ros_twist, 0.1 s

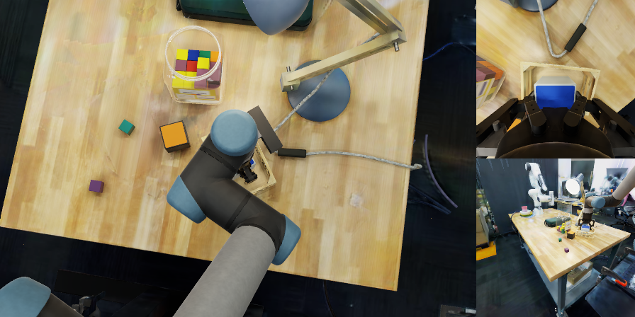R 556 -155 64, -1 0 -100, -80 -59 1, 68. Camera 403 -175 1140, 14 1 -99, 11 -99 0

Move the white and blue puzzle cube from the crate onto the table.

twist: {linear: {x: -0.003, y: 0.003, z: 0.210}, angular: {x: 0.00, y: 0.00, z: 0.00}}
gripper: {position: 0.028}
